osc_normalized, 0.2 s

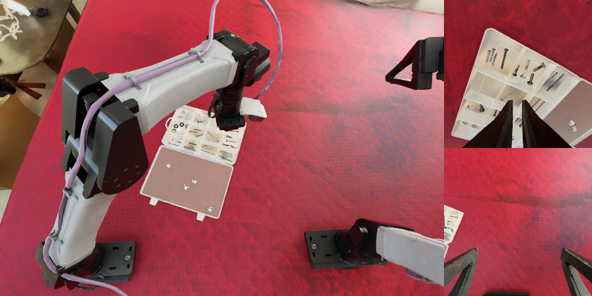R 279 -351 319, 48 0 -88, 2 -100 1, 90. L 324 -27 84, 0 0 -100, -99 -14 0, 9. Camera 50 12 562, 40 -4 -92, -5 -100 2

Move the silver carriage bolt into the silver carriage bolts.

[0.000, 0.000, 0.000, 0.000, 0.000, 0.000, -1.00, -0.028, -0.047, -0.049, 0.000, -0.004, -0.194, 0.81]
